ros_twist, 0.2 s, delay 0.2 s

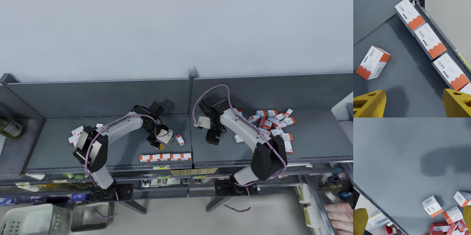R 245 -225 137, 14 -17 -97, 91 -38 20, 93. L 217 34 100, -20 -47 -86, -83 55 -11, 56. Camera -178 -18 953, 54 -1 -84, -4 -100 -1

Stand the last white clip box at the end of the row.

right_twist: {linear: {x: -0.004, y: -0.128, z: 0.038}, angular: {x: 0.24, y: -0.28, z: -0.49}}
right_gripper: {position: 0.094}
left_twist: {linear: {x: 0.064, y: -0.133, z: 0.011}, angular: {x: 0.46, y: -0.39, z: -0.77}}
left_gripper: {position: 0.057}
